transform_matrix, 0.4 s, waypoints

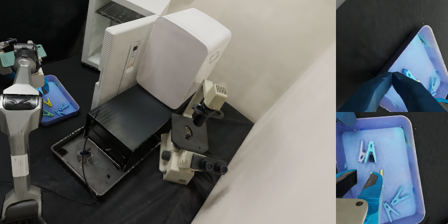R 324 152 68, 25 26 -93, 93 -33 16, 28. L 329 276 47, 46 -37 -81, 53 -61 59, 0. Camera -109 -565 900, 71 23 -67, 57 -75 35
right matrix: 0.267 0.931 0.249 0.324 0.906 -0.330 0.263 0.152 0.327 0.156 -0.932 0.068; gripper: 0.028
left matrix: 0.713 0.529 0.461 0.329 0.696 -0.614 -0.372 0.276 0.086 0.586 -0.806 0.047; gripper: 0.000

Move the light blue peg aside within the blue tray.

right matrix: 0.278 0.937 0.214 0.355 0.866 -0.341 0.366 0.216 0.416 0.083 -0.906 0.061; gripper: 0.029
left matrix: 0.712 0.535 0.455 0.328 0.696 -0.622 -0.358 0.278 0.092 0.571 -0.816 0.044
